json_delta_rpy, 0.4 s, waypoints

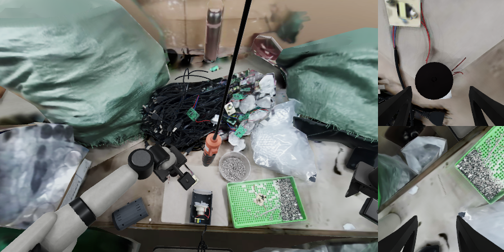R 381 -419 233, -28 1 -96, 60 78 -17, 42. L 492 93 57, -2 1 -100, -71 70 2, 64. Camera 296 8 788, 46 3 -89, 3 -100 -2

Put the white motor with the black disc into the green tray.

{"right": {"position": {"x": 0.1, "y": 0.0, "z": 0.0}, "grip": 0.48}, "left": {"position": {"x": 3.6, "y": -2.5, "z": -20.7}, "rotation": {"roll": -0.7, "pitch": -1.0, "yaw": 0.0}, "grip": 0.73}}
